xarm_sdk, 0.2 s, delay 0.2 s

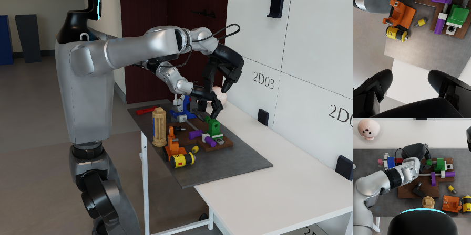R 331 -163 222, -23 -7 -97, 94 26 -24, 47, tips -17 55 129, -18 112 126, -50 44 59. L 380 -17 63, -5 -48 -88, 99 -13 1, 19, tips 8 70 122, 10 97 128, 46 41 54. Camera -90 -920 514, 34 85 -40, 93 -37 1
right.set_servo_cartesian([331.1, -162.7, 222.2, -166.3, 0.5, 105.7])
right.set_gripper_position(423)
right.move_thumb(-17.1, 55.4, 128.8)
right.move_index(-18.2, 112.1, 126.1)
right.move_middle(-50.2, 43.9, 58.5)
left.set_servo_cartesian([379.8, -16.9, 63.4, 179.1, 28.8, 82.1])
left.set_gripper_position(173)
left.move_thumb(7.9, 70.3, 122.2)
left.move_index(10.0, 96.8, 128.2)
left.move_middle(46.0, 40.5, 54.2)

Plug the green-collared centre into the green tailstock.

right.set_servo_cartesian([331.2, -162.8, 222.1, -166.3, 0.5, 105.7])
right.set_gripper_position(480)
right.move_thumb(-17.1, 55.6, 128.8)
right.move_index(-18.0, 111.5, 126.0)
right.move_middle(-50.2, 43.9, 58.4)
left.set_servo_cartesian([379.6, -20.6, 64.1, 178.9, 29.0, 81.7])
left.set_gripper_position(0)
left.move_index(10.1, 97.0, 128.3)
left.move_middle(46.0, 40.5, 54.1)
